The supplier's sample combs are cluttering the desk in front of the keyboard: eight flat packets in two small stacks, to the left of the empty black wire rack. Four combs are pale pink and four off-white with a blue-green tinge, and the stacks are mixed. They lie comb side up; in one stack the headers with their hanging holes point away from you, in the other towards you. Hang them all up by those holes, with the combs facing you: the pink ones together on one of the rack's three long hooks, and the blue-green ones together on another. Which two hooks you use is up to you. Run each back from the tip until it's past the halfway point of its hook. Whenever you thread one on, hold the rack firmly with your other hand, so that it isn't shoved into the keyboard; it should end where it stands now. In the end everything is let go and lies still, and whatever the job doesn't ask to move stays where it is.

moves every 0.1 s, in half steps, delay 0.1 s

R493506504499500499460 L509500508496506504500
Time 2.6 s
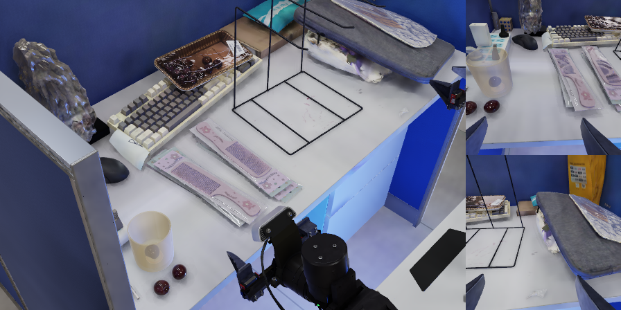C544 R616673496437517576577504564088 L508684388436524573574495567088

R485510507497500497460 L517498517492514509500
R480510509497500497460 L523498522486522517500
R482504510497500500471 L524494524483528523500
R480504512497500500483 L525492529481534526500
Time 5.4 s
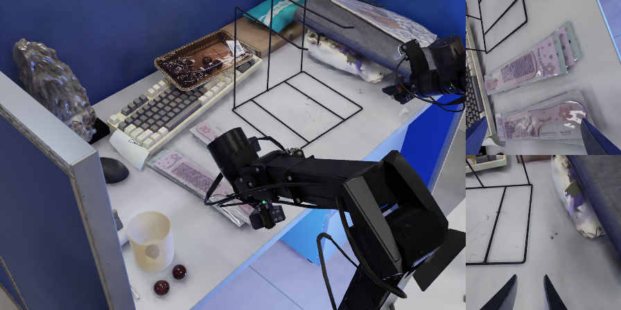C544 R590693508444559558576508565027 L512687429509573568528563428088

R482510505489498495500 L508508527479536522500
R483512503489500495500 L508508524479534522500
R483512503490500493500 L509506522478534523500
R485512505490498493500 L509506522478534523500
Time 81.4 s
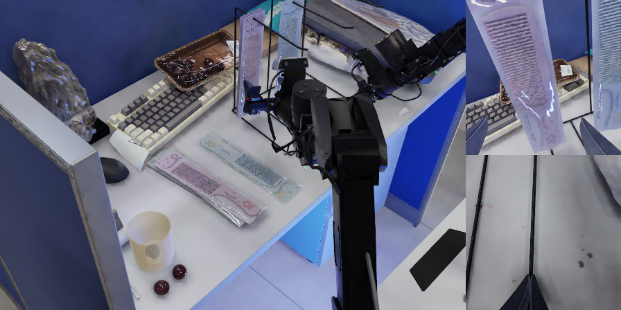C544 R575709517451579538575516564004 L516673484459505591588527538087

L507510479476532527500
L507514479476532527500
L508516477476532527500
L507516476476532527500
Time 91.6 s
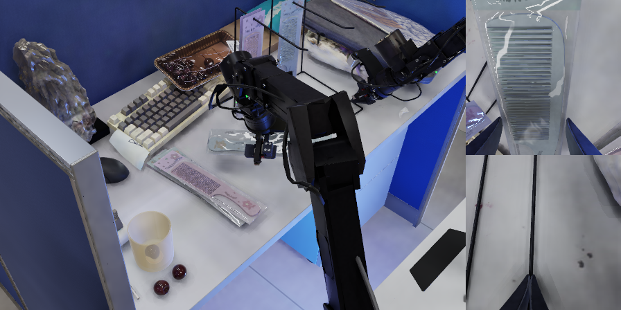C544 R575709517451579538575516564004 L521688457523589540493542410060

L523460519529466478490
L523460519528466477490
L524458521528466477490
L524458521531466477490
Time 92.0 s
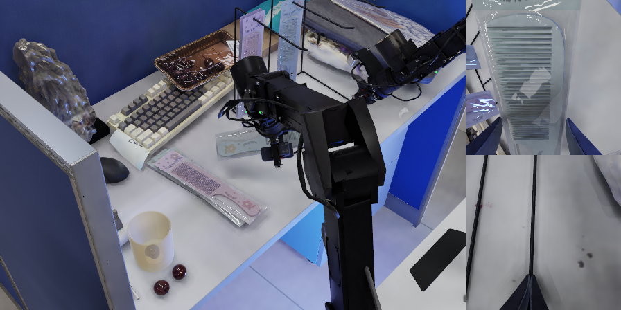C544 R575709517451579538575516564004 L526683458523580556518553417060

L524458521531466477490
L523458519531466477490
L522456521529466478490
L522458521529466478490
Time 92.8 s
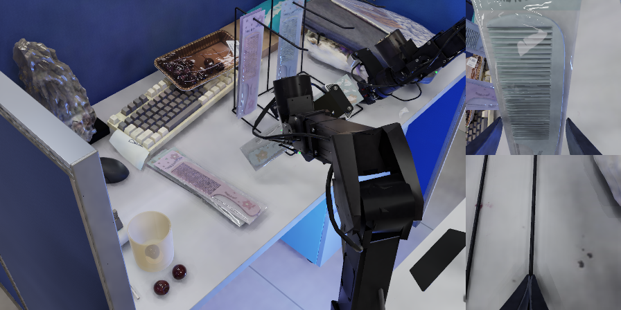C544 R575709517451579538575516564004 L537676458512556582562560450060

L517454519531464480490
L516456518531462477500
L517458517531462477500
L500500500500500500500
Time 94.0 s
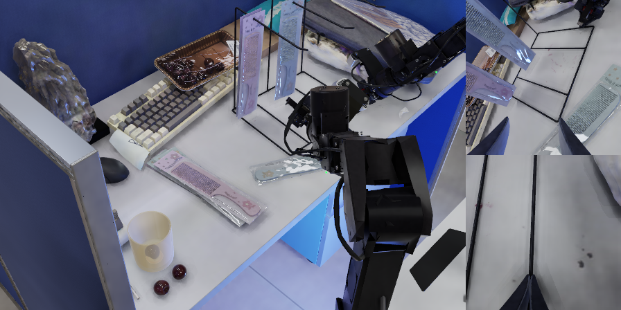C544 R575709517451579538575516564004 L542674459501546589578555471047

L497490506
L499492504
L500494503
hold
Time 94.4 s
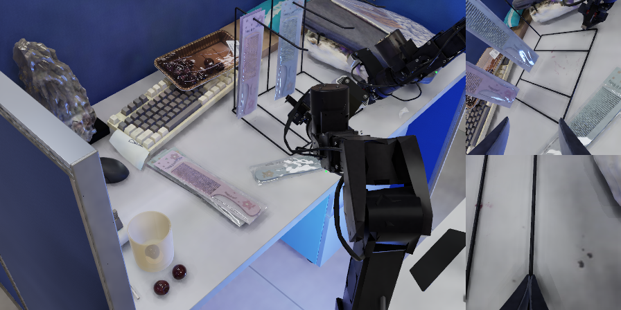C544 R575709517451579538575516564004 L542673459500544590578556472047

hold
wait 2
L499510501493506499540
L497520503487512499540
L497534503474522498528
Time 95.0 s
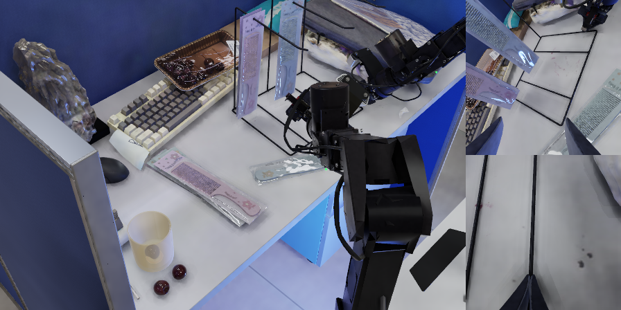C544 R575709517451579538575516564004 L542673460503546589578555469078

L497542500466530498509
L500544497463534498500
L501548493463534498500
L501550493462534496500
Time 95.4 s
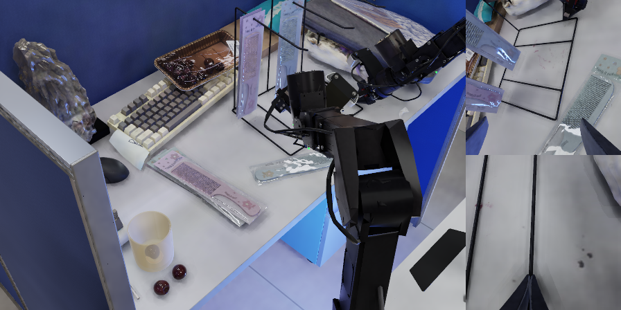C544 R575709517451579538575516564004 L540679462517562577571546447087

L503548491462536496500
L503546491462536496500
L503546489460536495500
L504546487460534495500
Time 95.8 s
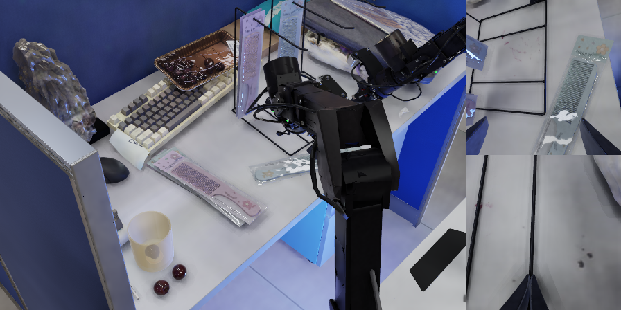C544 R575709517451579538575516564004 L538685464531576557559531425087

L504544484462534494500
L507530481473524493500
L507526481476520493500
L504520487477520495500
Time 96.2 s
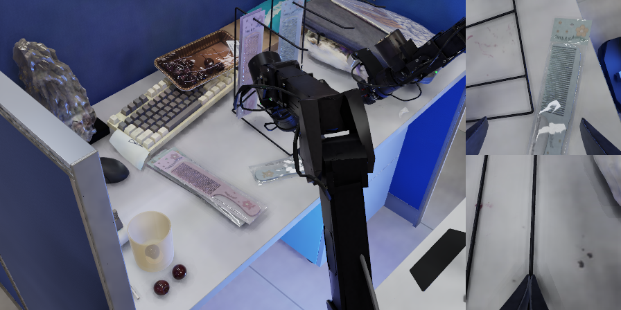C544 R575709517451579538575516564004 L538690464539584538547517414087

L504524487476522493500
L505520483480516495500
L507516484483512495500
L505514489486512495500
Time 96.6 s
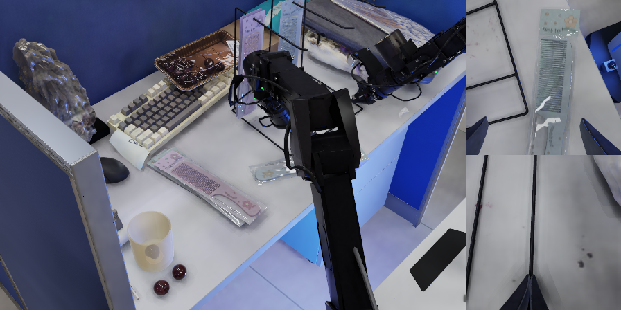C544 R575709517451579538575516564004 L537693465543587525539508408087

L503520489483512495500
L505518486486510495500
L504510484490506496500
L504504487493504496500
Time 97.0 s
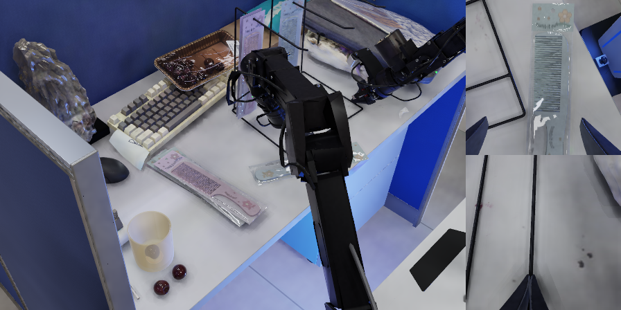C544 R575709517451579538575516564004 L537696465544588518534502406087

L504502490496502496500
L505506489496502496500
L505506489496500496500
L504500493
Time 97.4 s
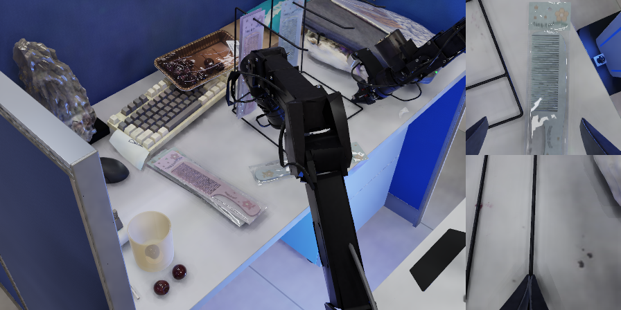C544 R575709517451579538575516564004 L538697464545588517534501406087

L503498494
L503496497
hold
hold
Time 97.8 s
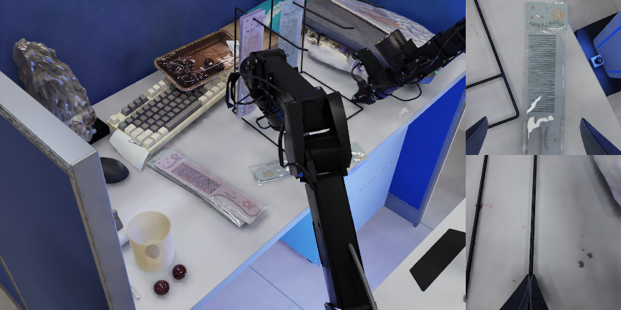C544 R575709517451579538575516564004 L538697464546587516534500406087

hold
hold
hold
hold
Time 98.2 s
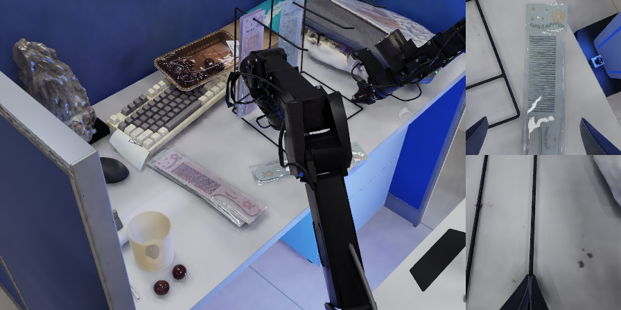C544 R575709517451579538575516564004 L538696464546587517534500406087

hold
L518522498496504501489
L531538497492504503489
L532540498492504503493
L527540504494502503500
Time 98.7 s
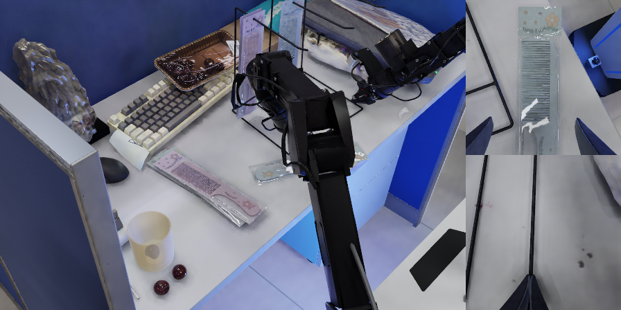C544 R575709517451579538575516564004 L543699463547588513531497405077

L519536507
L517532508
L510524507
L507522507
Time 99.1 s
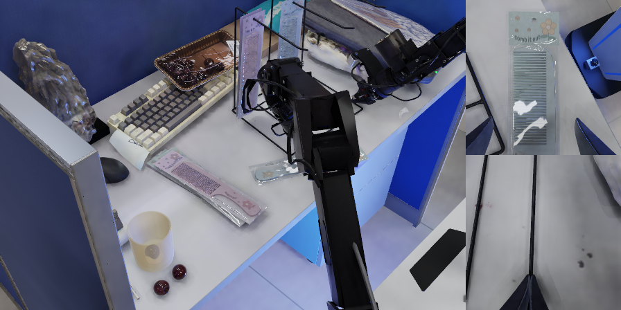C544 R575709517451579538575516564004 L547703464547588512531497405077

L506522506
L509524505
L509524503
L504520501
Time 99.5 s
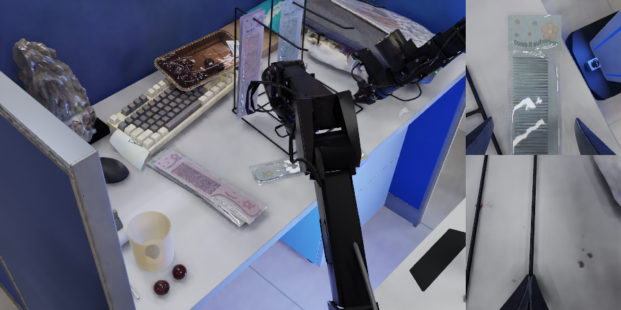C544 R575709517451579538575516564004 L548705465547588512531497405077

L503520503
L503522503
L501520501
L499516501
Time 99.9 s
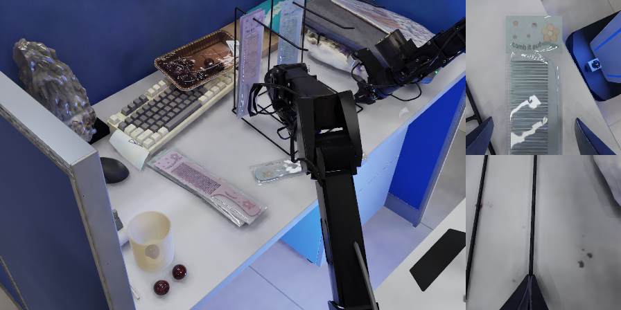C544 R575709517451579538575516564004 L549707465547588512531497405077

L497514503
L497512503
L497510503
L497510503
